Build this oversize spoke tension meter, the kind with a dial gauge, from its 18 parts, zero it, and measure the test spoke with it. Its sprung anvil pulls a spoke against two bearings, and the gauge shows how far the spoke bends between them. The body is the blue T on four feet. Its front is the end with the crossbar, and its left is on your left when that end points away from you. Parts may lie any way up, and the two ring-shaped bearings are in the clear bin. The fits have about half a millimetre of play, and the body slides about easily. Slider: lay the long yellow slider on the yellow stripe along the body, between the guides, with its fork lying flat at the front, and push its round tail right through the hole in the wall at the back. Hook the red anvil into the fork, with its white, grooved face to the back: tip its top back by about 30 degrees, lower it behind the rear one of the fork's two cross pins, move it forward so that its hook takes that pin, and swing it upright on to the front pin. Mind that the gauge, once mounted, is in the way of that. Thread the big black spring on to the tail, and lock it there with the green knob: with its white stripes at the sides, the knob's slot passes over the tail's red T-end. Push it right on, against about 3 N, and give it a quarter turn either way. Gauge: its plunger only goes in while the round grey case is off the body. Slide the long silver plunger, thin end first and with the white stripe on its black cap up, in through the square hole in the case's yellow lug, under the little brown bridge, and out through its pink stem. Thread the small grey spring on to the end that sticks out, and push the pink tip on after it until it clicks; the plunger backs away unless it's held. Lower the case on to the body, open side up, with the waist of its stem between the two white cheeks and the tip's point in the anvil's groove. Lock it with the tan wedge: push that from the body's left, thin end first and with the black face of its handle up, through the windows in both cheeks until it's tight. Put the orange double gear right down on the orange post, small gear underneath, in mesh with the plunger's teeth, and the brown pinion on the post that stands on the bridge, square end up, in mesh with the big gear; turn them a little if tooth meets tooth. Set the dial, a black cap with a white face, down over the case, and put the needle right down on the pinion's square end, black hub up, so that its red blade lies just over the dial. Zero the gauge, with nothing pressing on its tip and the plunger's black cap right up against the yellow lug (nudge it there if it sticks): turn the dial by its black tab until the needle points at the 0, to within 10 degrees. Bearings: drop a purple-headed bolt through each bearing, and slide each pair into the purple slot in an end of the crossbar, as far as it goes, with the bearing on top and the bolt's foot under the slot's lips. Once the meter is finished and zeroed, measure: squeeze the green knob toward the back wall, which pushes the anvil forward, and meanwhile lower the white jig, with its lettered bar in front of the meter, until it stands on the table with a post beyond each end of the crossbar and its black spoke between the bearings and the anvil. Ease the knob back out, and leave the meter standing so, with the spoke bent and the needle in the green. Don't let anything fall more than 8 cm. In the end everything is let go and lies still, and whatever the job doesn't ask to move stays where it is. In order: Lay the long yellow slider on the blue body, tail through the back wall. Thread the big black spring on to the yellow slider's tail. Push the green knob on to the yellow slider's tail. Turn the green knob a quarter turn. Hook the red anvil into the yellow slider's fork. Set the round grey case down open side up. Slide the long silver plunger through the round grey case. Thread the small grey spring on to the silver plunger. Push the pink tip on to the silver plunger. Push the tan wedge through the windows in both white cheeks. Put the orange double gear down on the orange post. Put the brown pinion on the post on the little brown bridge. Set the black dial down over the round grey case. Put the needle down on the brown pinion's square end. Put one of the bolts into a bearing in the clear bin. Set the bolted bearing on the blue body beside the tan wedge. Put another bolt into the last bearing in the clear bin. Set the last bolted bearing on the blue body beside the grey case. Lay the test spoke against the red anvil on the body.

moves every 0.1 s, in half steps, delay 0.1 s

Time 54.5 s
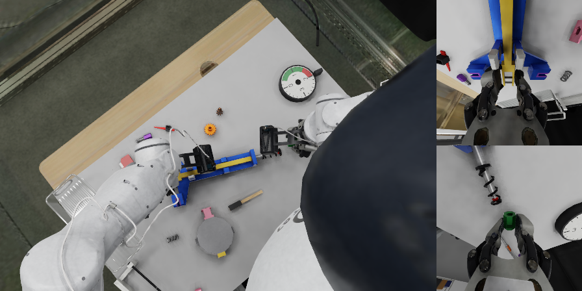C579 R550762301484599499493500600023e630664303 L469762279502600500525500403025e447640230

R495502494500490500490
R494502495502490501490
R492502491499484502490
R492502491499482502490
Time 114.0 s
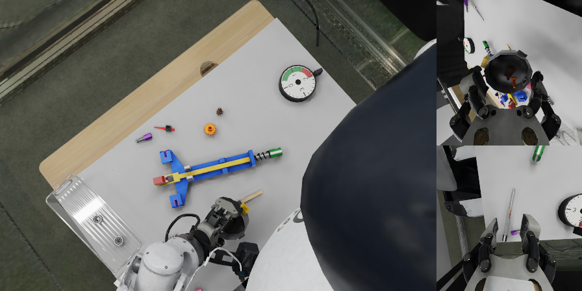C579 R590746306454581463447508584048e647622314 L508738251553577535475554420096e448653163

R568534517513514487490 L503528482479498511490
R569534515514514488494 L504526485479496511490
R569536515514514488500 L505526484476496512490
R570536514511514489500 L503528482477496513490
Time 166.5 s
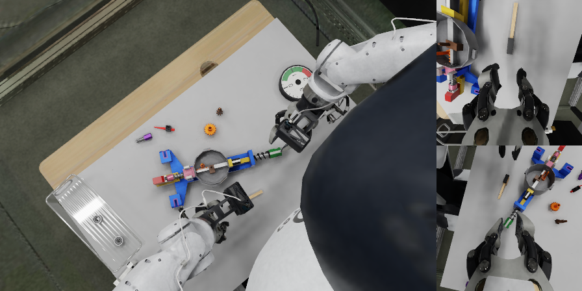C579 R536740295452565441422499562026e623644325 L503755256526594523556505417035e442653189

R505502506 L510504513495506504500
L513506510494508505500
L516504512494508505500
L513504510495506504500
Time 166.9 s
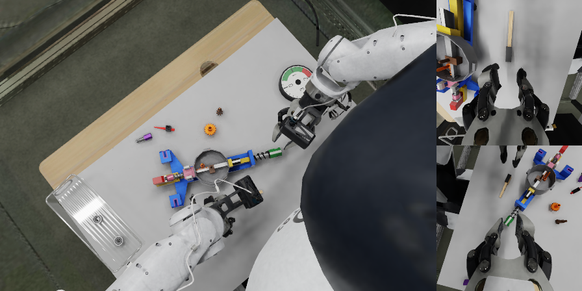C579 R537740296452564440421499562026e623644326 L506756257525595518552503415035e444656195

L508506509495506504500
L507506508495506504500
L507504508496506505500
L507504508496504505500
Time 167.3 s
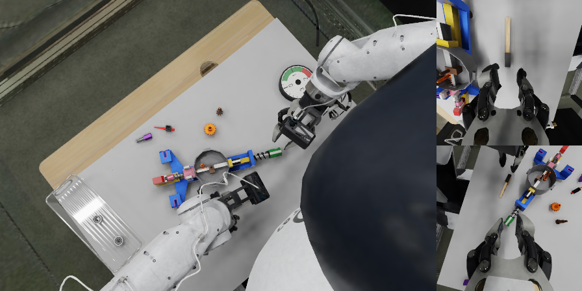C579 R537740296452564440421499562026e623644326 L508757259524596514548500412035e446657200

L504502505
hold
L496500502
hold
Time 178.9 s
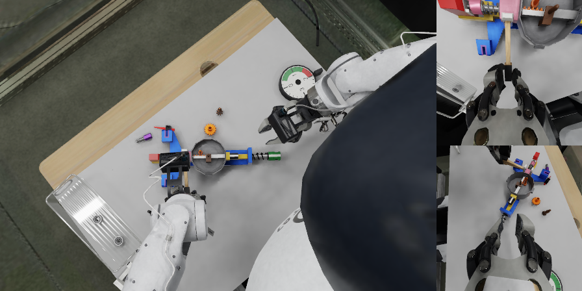C579 R527740300429558460451499587026e627646323 L481752267498597526600500509014e455666181

L492506494498510499490
L496504499
L501504506
L502504507
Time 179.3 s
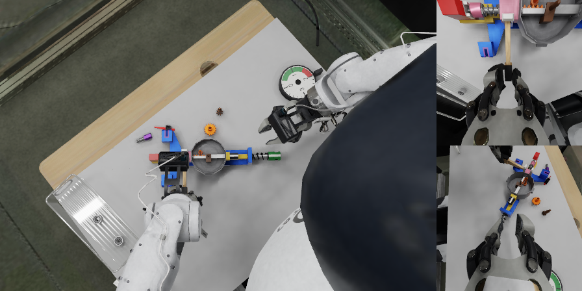C579 R527740300429558460451499587026e627646323 L479752268500597526600499503014e454665181

L502504507
L502504507
L502504507
L502504501
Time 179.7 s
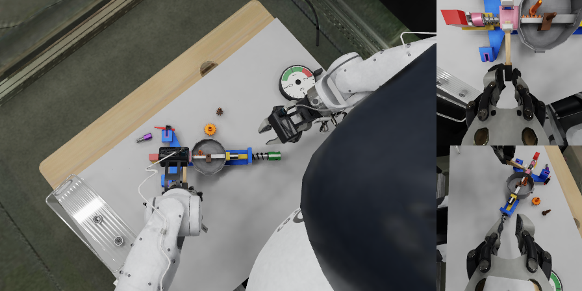C579 R527740300429558460451499587026e627646323 L479752271500596526600500503014e454666183

L502504497
L502504494
L502504494
L502504494
L502504494
L502504494
L502504494
L502502497
L502502497
L502502497
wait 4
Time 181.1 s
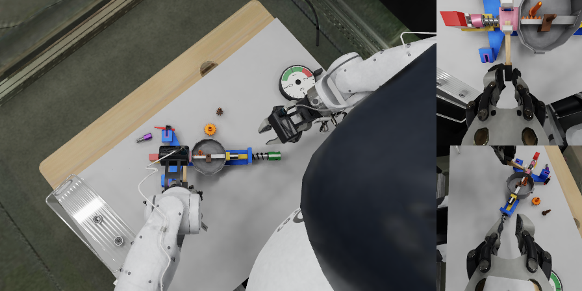C579 R527740300429558460451499587026e627646323 L479753270500597526600499503014e454666184

hold
L500500497
L498498493500502500490
L499498502
L500498510
L499498514
L499498517
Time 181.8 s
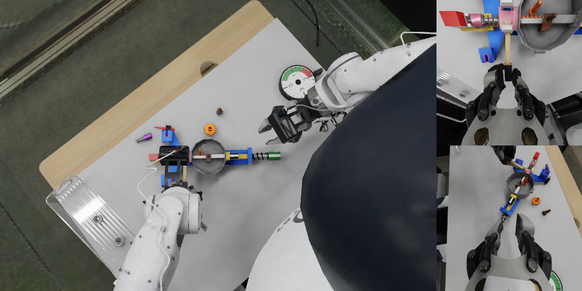C579 R527740300429558460451499587026e627646323 L479753271500597525600499502014e454666185

L499498517
L499498517
L499498512
L500498507
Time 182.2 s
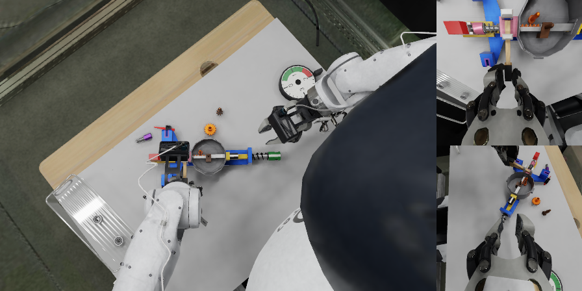C579 R527740300429558460451499587026e627646323 L479753273500597525600499502014e455666187

L499498504
L500498503
L500498503
L500498503
L500498503
L500498503
L500498503
L500498503
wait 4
L500498507
L499500512
L500500510
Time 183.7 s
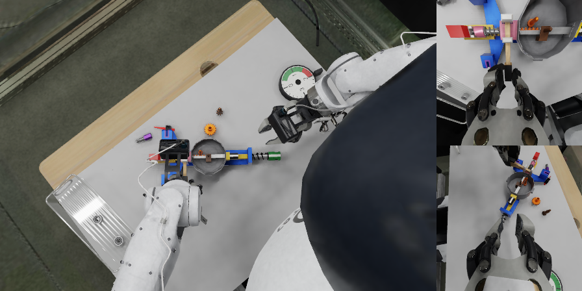C579 R527740300429558460451499587026e627646323 L479753275500597526600499502014e455667188

L500502510
L500502513
L500500510
L499500504
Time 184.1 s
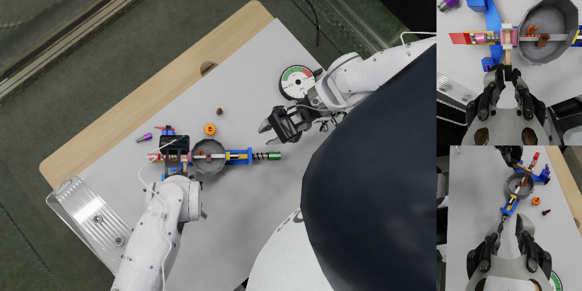C579 R527740300429558460451499587026e627646323 L479753277500597525600499502014e456667189

hold
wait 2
L500500500500500500514
L500500500500500500512
L500500500500500500509
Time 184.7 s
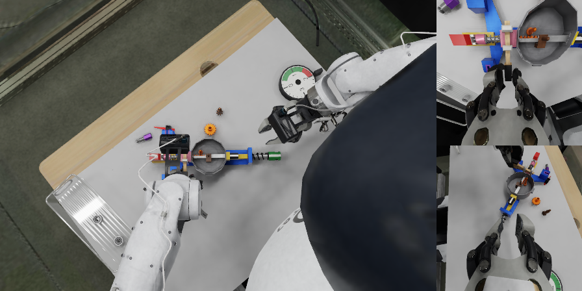C579 R527740300429558460451499587026e627646323 L479753277500597525600499502020e456667190

hold
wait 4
L497474500
L497446500499504502500
L498456509499518504500
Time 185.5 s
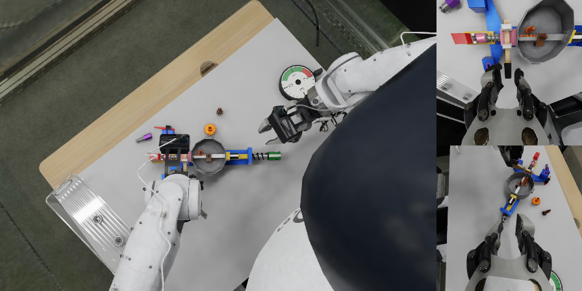C579 R527740300429558460451499587026e627646323 L479748277500597524600499500025e454666190

L500482510497530508500
L499498504493536510500
L498502506493538510500
L497502508494538508512
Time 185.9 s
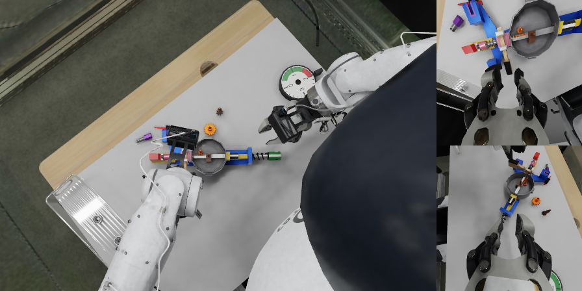C579 R527740300429558460451499587026e627646323 L479745278501598522598504479025e451664194

L497502508494536508512
L495502506494536508522
L496502505494538508516
L495502506494538508520
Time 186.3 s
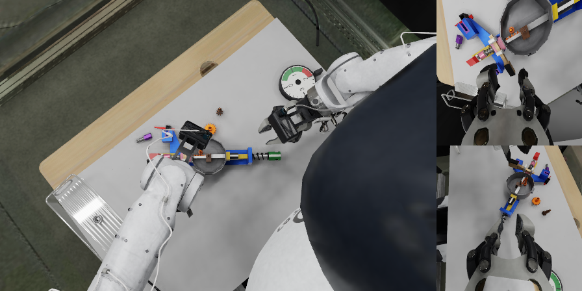C579 R527740300429558460451499587026e627646323 L479746280502599517588507452046e450661199

L497502508494538508513
L497502508494536508515
L497504508494536505510
L497504508494538505519
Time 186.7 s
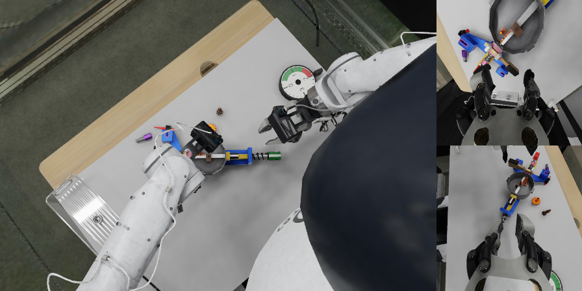C579 R527740300429558460451499587026e627646323 L480746281502599512568507427069e449659205

L494502508495538506515
L497502508494538505520
L497502508494538505513
L498502509495538504511
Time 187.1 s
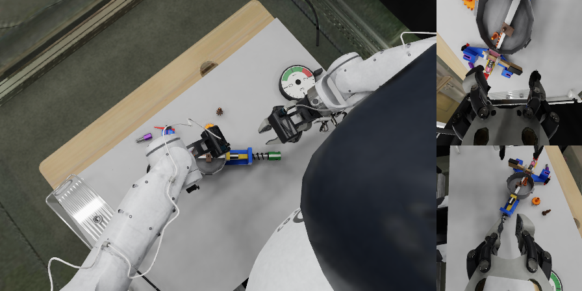C579 R527740300429558460451499587026e627646323 L479746282501600507544506410094e448656211

L497502508495538504505
L497502508495538504511
L497502508493536502509
L495506506493534502506e494464544
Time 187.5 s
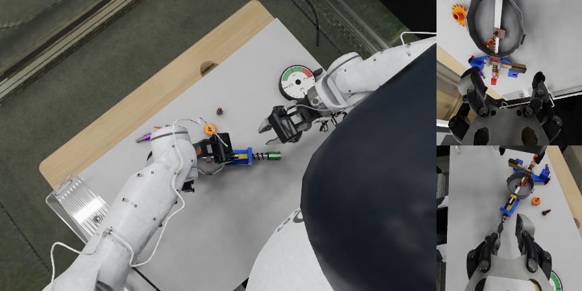C579 R527740300429558460451499587026e627646323 L479747284501600503521503402104e448653216

L495508506495532504500e493460545
L489510504496520505500
L494516501499506502500
L497518498
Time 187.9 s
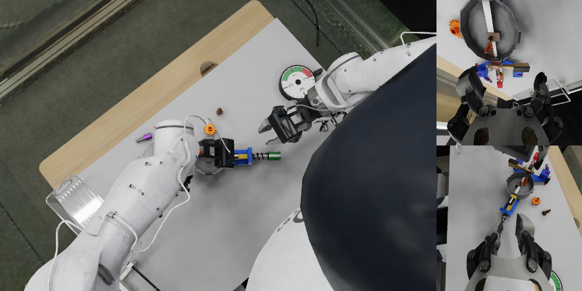C579 R527740300429558460451499587026e627646323 L479749285500600500503500400108e448648223

L501514496e497476523
L502514497e498470529
L488510503
L493514500
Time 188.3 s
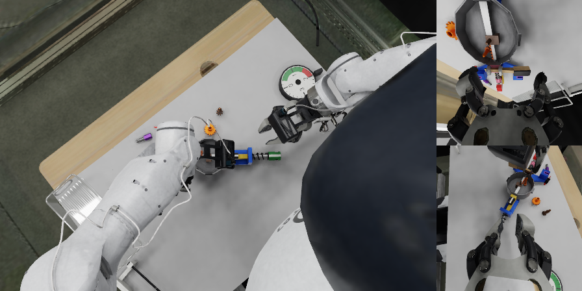C579 R527740300429558460451499587026e627646323 L479751285501600500503500400108e448645226

L498510499
L502508497e502488514
L502506497e500486513
L494500501
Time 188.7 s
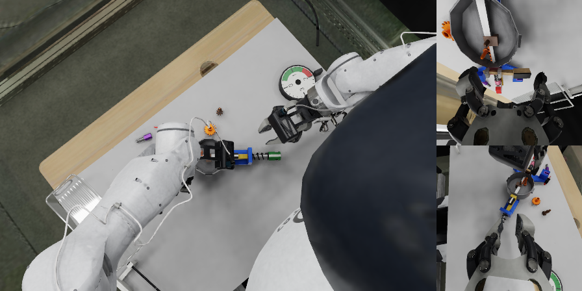C579 R527740300429558460451499587026e627646323 L479752285501600500503500400108e448645227

hold
hold
L500502500500500500482
L500502500500500500482
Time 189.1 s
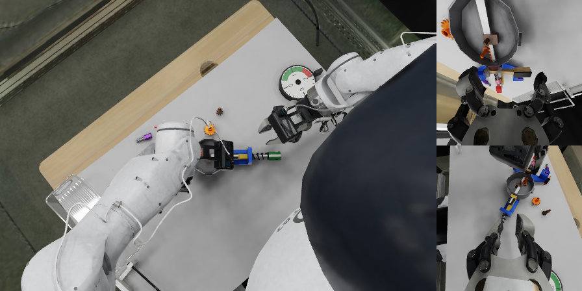C579 R527740300429558460451499587026e627646323 L479752285501600500503500400101e448643228

L499500502500500500469
L497498500500500500478e499480514
L498500499500500500472e499478517
L497500498500502503475
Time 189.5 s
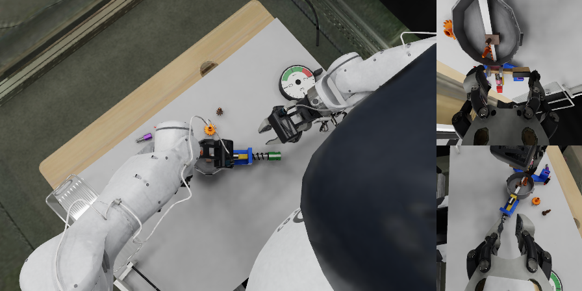C579 R527740300429558460451499587026e627646323 L479752285501600500503500400084e448642229

L498502496499500502476
L498502496499500502477
L498502496499500502478
L498502496e501490508
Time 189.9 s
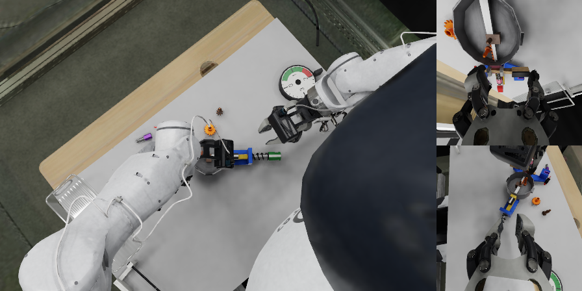C579 R527740300429558460451499587026e627646323 L479752285501600500503500400083e448640231

L498502496e501490508
L498502496
L498502496
L498502496
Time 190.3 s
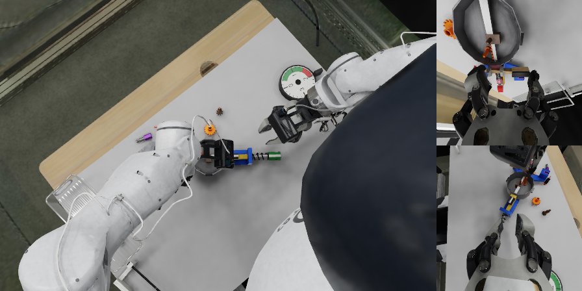C579 R527740300429558460451499587026e627646323 L479752285500600500503500400083e448639231

L500502497
L500502497
L500502497
L500502497
L500502497
L500502497
L500502497
L503502487500494500490
L508502476500488500490
L513502470498486499490
L517504468500488497490
L519504469500488497490
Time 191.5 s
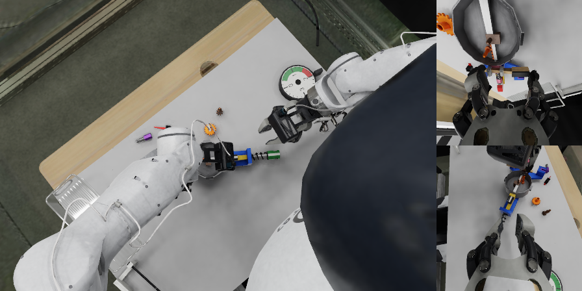C579 R527740300429558460451499587027e627646323 L479752281499600501512501401083e446640229

L519504472498490496490
L519504475498492496490
L517504481
L516504482497496498490
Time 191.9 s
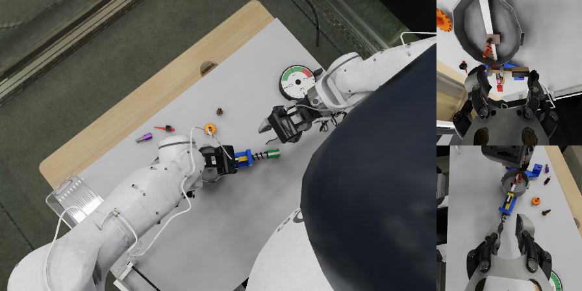C579 R527740300429558460451499587027e627646323 L480751278499600501518501402083e445640226

L516504479497494498490
L517504478498494496490
L518504476498494496490
L516504482
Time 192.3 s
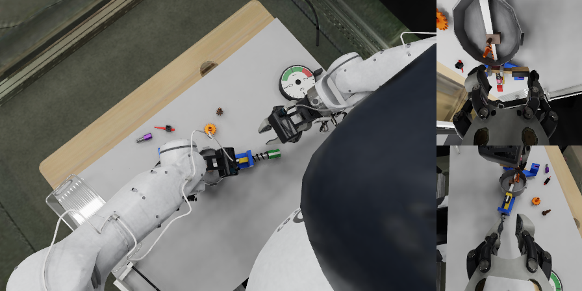C579 R527740300429558460451499587027e627646323 L482751276499600501522501403082e445641225

L514504488
L512504491
L512504491
L512504491
L512504491
L512504491
L512504491
L512504491
L512504491
L512504491
L512504491
L512504491
L512504491
L506502495
L501500498
hold
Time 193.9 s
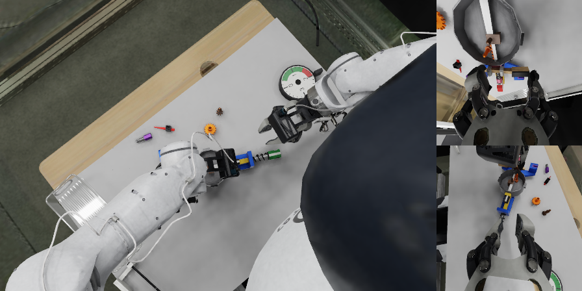C579 R527740300429558460451499587027e627646323 L482751275499600500522500403082e444641225

hold
L501500498500500497514
L501500498500500497512
L501500498500500500509
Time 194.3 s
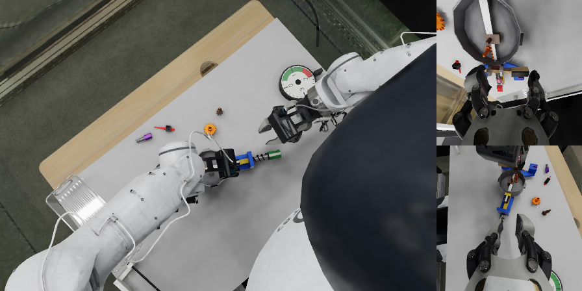C579 R527740300429558460451499587027e627646323 L482752275500600500522500403088e444641224

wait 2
L503500502
L503500502
hold
L506476512501494498500
L507452520504490498500
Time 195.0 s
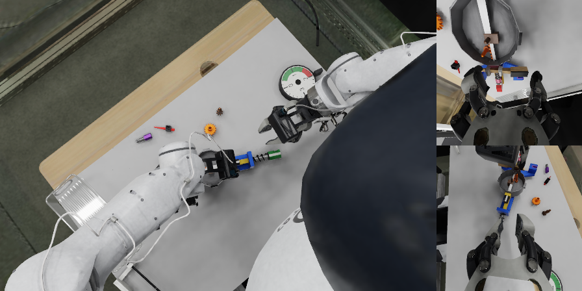C579 R527740300429558460451499587027e627646323 L483751274501600499524499403093e444641224

L511454549509478495496
L516472565512468491500
L518490572512466491480
L520500566510466490482
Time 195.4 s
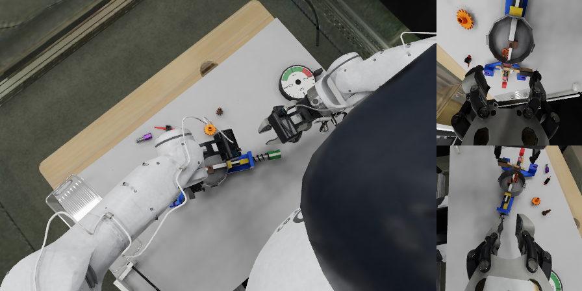C579 R527740300429558460451499587027e627646323 L485744283504600505540503408086e444640225

L520508566509466489474
L522512567507466488482
L520514563507466488475
L516516555506470489483e532534507
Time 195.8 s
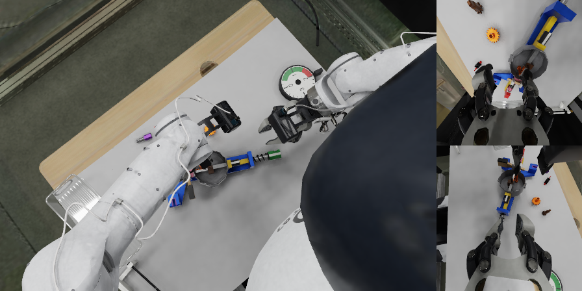C579 R527740300429558460451499587027e627646323 L490746298511598514564504423051e450645229

L511514541505478491491e526528505
L511516531503482492490
L508514526504486495491
L507512520504490495495
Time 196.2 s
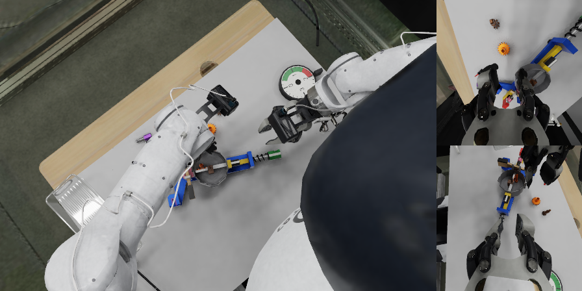C579 R527740300429558460451499587027e627646323 L492750305514597518573502432034e455650231

L504510518501492496500
L503508515501492496500
L503508515502492497500
L505508514502492497500
